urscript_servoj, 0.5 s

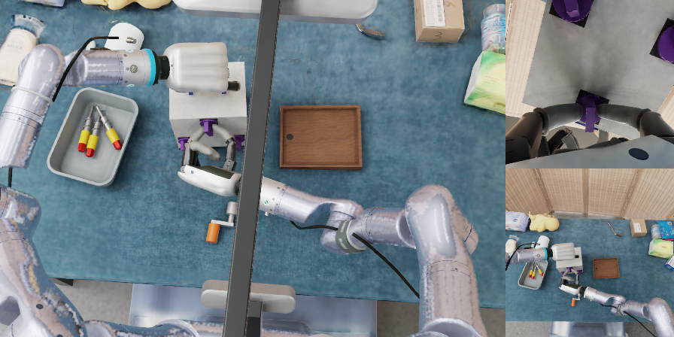R joints 64 -114 12 -59 -106 43 -112, 414 109 142, 99 11 -2, -11 93 -35, 14, tips 3 103 107, -9 119 136, -17 88 82, -34 80 76, -54 84 76. L joints -45 -96 -93 -55 -113 65 -73, 473 119 191, 16 2 -99, 14 -99 0, 68, tips -8 86 136, 6 145 148, 12 80 78, 30 77 73, 48 81 67. Camera 2 -10 1221, 30 3 -95, 9 -100 0
servoj([1.1231, -1.9817, 0.2123, -1.0230, -1.8534, 0.7491, -1.9536]) # right
rq_move(218) # right
set_thumb([0.003, 0.103, 0.107]) # right
set_index([-0.009, 0.119, 0.136]) # right
set_middle([-0.017, 0.088, 0.082]) # right
set_ring([-0.034, 0.080, 0.076]) # right
set_little([-0.054, 0.084, 0.076]) # right
servoj([-0.7931, -1.6836, -1.6171, -0.9513, -1.9754, 1.1344, -1.2726]) # left
rq_move(71) # left
set_thumb([-0.008, 0.086, 0.136]) # left
set_index([0.006, 0.145, 0.148]) # left
set_middle([0.012, 0.080, 0.078]) # left
set_ring([0.030, 0.077, 0.073]) # left
set_little([0.048, 0.081, 0.067]) # left

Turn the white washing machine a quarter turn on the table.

servoj([1.0306, -1.9689, 0.2238, -1.1779, -1.8145, 0.7141, -2.1212]) # right
rq_move(200) # right
set_thumb([0.003, 0.103, 0.106]) # right
set_index([-0.009, 0.118, 0.136]) # right
rq_move(196) # left
